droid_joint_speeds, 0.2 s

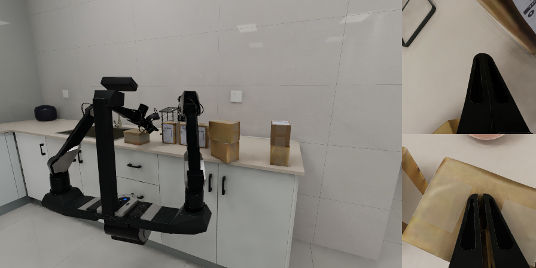R joints 23 118 -98 10 -13 7, 521 -171 154, 86 13 -49, 14 -99 -1, 0. L joints -29 127 -99 1 4 40, 516 55 92, 76 -39 -52, -65 -53 -55, 0. Camera -737 -523 371, 95 20 -22, 21 -98 0

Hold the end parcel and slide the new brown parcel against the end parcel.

[0.00, 0.00, 0.14, -0.15, 0.00, 0.00, 1.00, 0.03, 0.28, -0.36, 0.18, -0.15, 0.25, 1.00]
